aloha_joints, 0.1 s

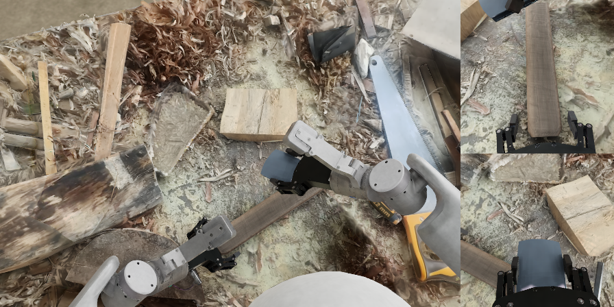R joints -7 38 -23 -117 15 46 25, 363 -93 94, 43 54 -72, 77 -64 -1, 60. L joints 7 46 42 -112 -10 26 -25, 261 53 28, 27 -65 -71, -92 -38 0, 69. Camera 118 67 1164, 26 -5 -96, -20 -98 0
[0.124, 0.798, 0.725, -1.950, -0.176, 0.447, -0.430, 0.98, -0.118, 0.661, -0.393, -2.035, 0.259, 0.809, 0.435, 0.84]

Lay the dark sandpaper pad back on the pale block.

[0.145, 0.852, 0.683, -2.046, -0.218, 0.497, -0.432, 1.00, 0.149, 0.711, -0.504, -1.852, 0.243, 0.736, 0.667, 0.27]
